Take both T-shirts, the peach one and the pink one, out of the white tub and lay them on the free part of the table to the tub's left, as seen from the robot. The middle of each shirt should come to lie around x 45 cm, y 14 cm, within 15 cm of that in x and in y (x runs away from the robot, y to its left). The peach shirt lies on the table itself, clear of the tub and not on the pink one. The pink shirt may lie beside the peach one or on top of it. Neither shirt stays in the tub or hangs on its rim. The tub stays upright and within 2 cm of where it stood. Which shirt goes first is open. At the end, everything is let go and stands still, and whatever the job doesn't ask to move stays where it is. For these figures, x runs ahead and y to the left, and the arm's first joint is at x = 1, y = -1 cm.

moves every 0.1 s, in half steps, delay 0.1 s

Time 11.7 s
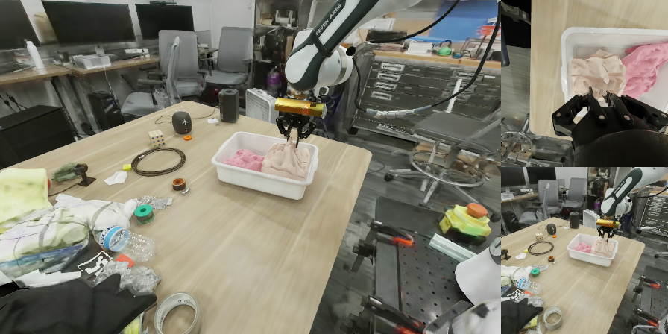C535 R539598424499600498405499532029e593464345

R505332491505504496490
R510344494505506496490
R513366498505506496490
R512384500505506496490
R511408502506504494490
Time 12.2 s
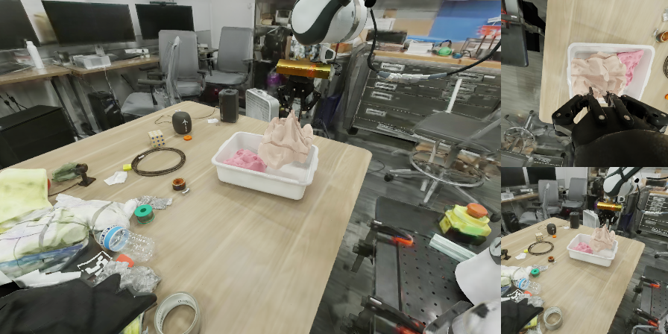C535 R537573422498600498405498532029e601456336

R511424502504504493490
R511446502504506493490
R510460503503506495490
R510468503505506496490
R510472503505506496490
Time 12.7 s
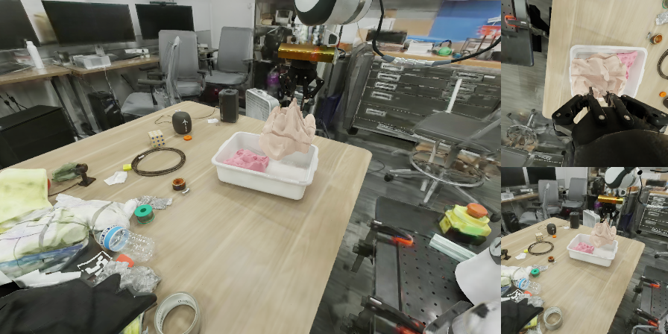C535 R537566422498600498405499532029e603454333

R510472503505504496490
R508472502505504496490
R508472502505504496490
R508472502505504496490
R508472502505504496490
R510472503505504496490
R508472502505504496490
R504478500
R504484500
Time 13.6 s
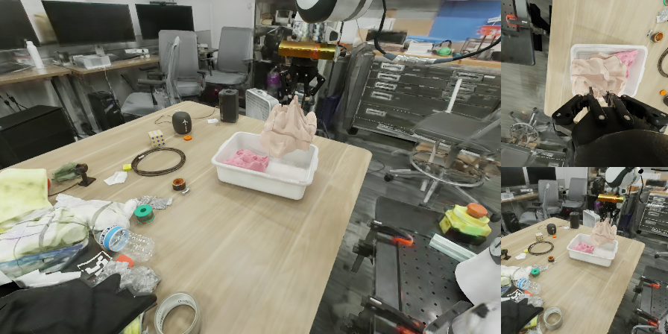C535 R538564423499600499405499532029e604453332

R504490500
R504492500
R504492500
R504492500
R504492500
R503492499
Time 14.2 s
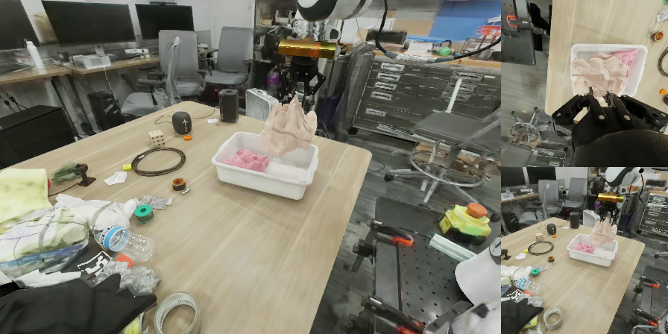C535 R538563423500600500406500533029e604453332

R502494501
R500496500
hold
hold
hold
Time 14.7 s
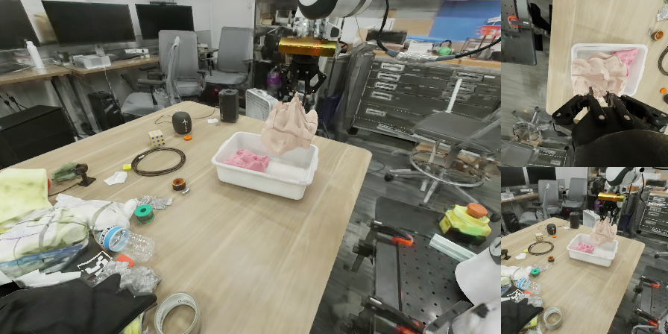C535 R538562423500600500406500533029e604453331

hold
hold
hold
hold
R497500485500502500490
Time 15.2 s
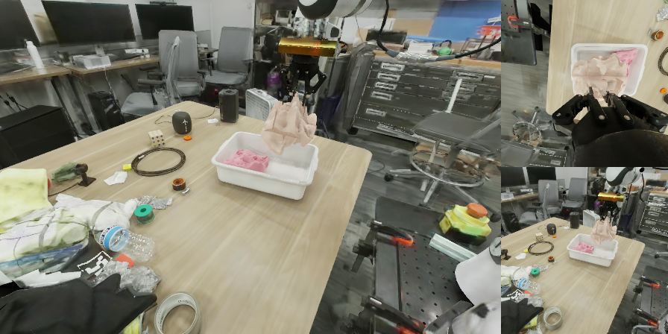C535 R539562423500600500406500533028e604453331

R495500469500504500490
R493500445
R493500424500506500490
R494500406
R493498396501506503490
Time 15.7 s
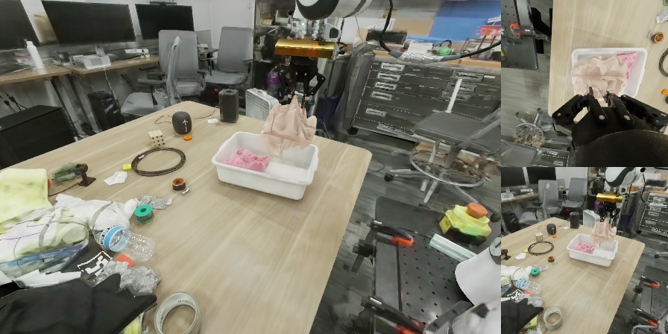C535 R537562416501600500407501536028e605452329

R496498412
R496498412
R496500412502504504490
R492502410504504505490
R488502405504504505490
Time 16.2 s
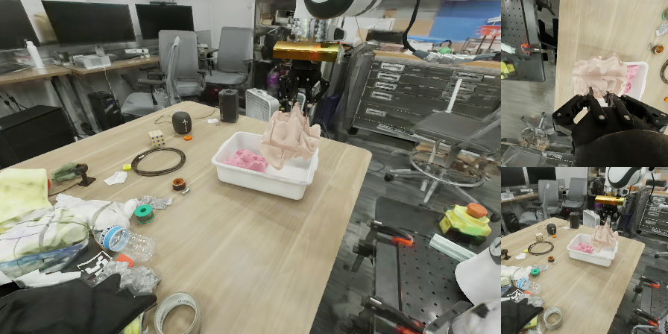C535 R535562400502600498408503538028e611449322

R487502402506504506490
R488500401506504506490
R493500429506504506490
R493500429506504506490
R492500426506504506490
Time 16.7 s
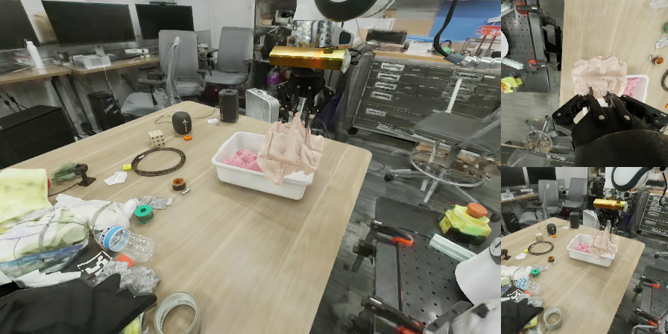C535 R533562383503600498409503541028e616447315

R489502415504504505490
R491502432503502506490
R488500428505502507490
R489500424505504507490
R487500411503506506490
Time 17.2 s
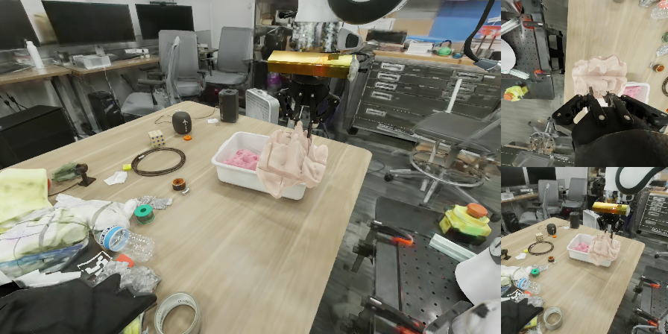C535 R532562369503600499409504542028e621446310

R487500430502504508490
R486500425502504508490
R485502422501506510490
R482502408499506509490
R485502426499504509490
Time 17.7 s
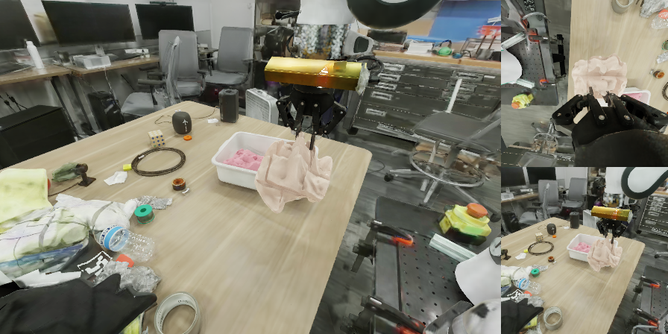C535 R530562355504600500410503544028e625446305

R485508426499504509490
R485514422499506509490
R482522411499506509490
R483518430499506509490
R485532434499504509490
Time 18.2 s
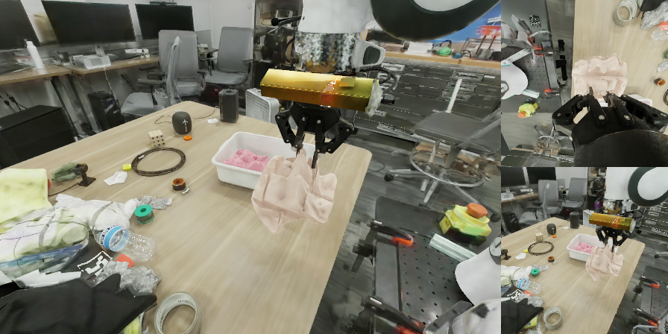C535 R528564341504600500411503545028e627446302

R486544436499504509490
R485558431498506508490
R486546445498504508490
R484560456497504505490
R482574464496504507490
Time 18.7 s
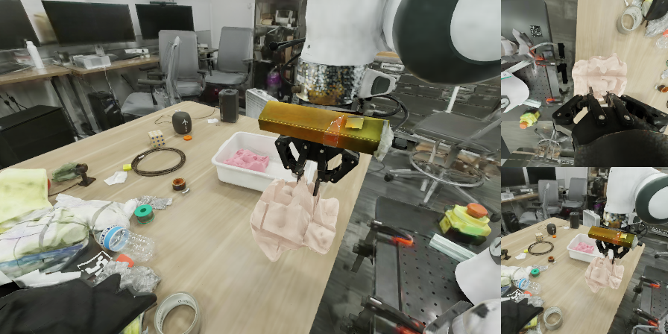C535 R527570330503600501411502546028e626446301

R481590466496504507490
R483604469497502505490
R485608478
R485594486
R487590495
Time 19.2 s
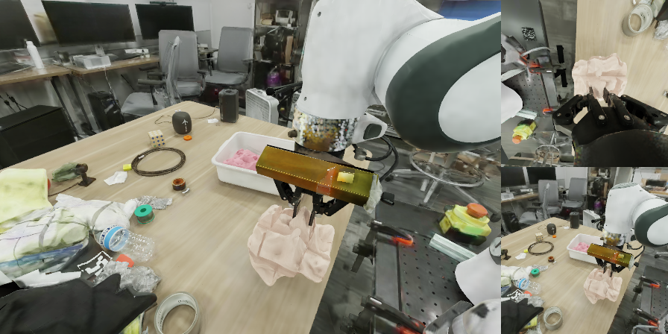C535 R527585324502600501412501547028e616447305

R487582499
R487568502
R487560502
R487552502
R487546502499502506490
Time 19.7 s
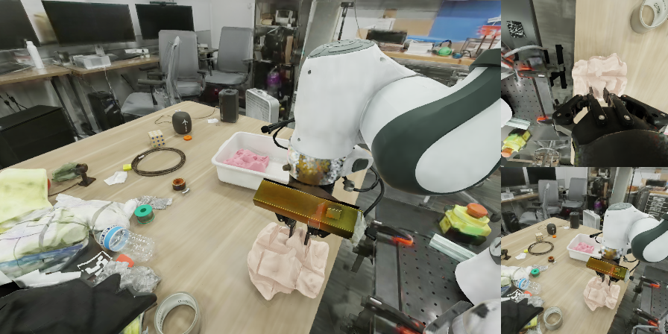C535 R527598324502600501412502547028e605449310

R487534502499502506490
R487530502
R489528503
R488528505
R488524505
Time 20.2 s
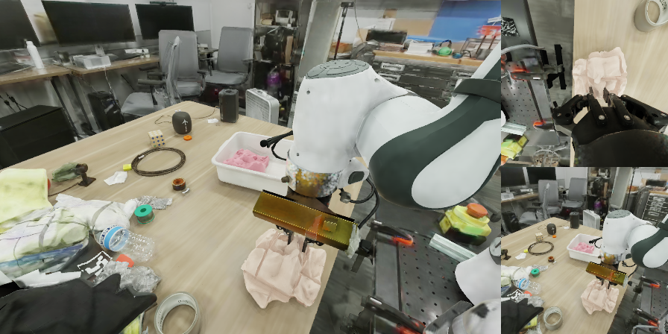C535 R526603324502600501412501547028e600450313

R488524505
R488526505
R488524505
R488520505
R487516502
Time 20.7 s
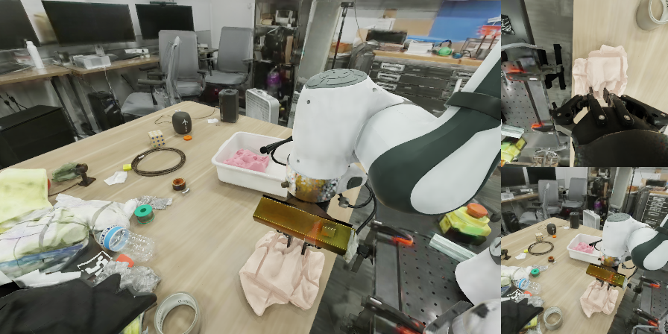C535 R527606324502600501412501547028e598451315

R487514502
R488514500
R488512500
R488512500
R487512502
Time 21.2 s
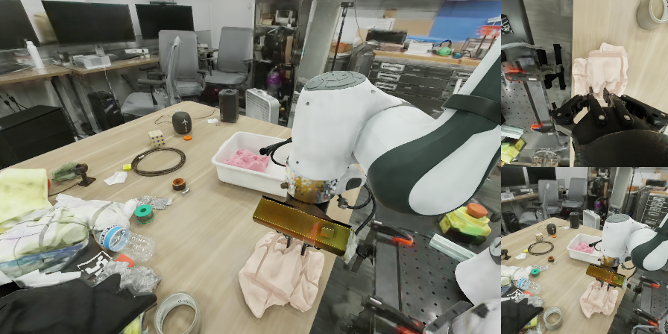C535 R526606324502600501412501547028e597451315

R487512502
R488512500
R490512501
R490510501
R490510501
R490510501
R490510501
R490510501498502503540
R492508502498502503540
R494498503499502502540
R495490501499500502540
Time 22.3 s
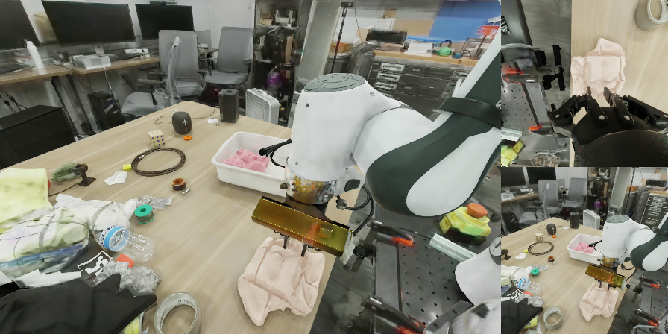C535 R526607324501600501412500547041e596452315

R495470501499500502540
R496452500499498502534
R499426502499482502525
R503404502498466499515
R504390525501456498507
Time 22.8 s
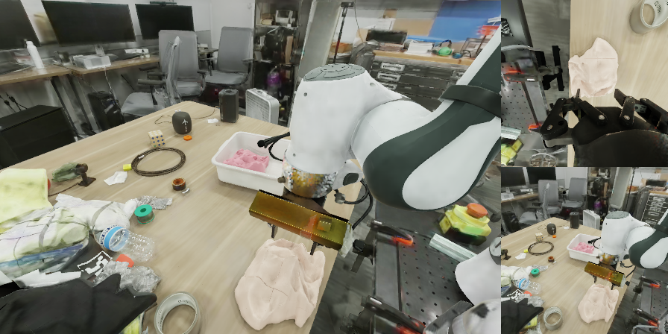C535 R524603324499600500410499545084e599451314

R501384547501450498500
R499410569500452500500
R497438584498454499500
R497466581497460498500
R494484582495460497500
